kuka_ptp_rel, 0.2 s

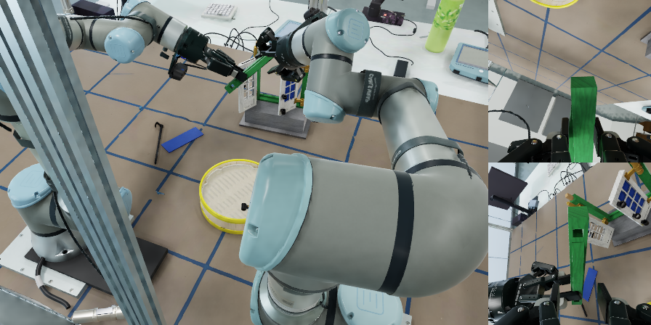R joints 100 -105 121 -148 -57 36, 438 -12 376, 45 62 -64, -4 -70 -71, 44. L joints -82 -83 -122 -67 26 -110, 448 56 316, 11 -89 -45, 89 28 -35, 28. Camera -367 -279 928, 63 26 -73, 37 -93 0

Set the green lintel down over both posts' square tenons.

R: PTP_REL {A1 0.47, A2 1.08, A3 -0.03, A4 -1.27, A5 -0.33, A6 0.41}
R: GRIP(44.0)
L: GRIP(0.0)
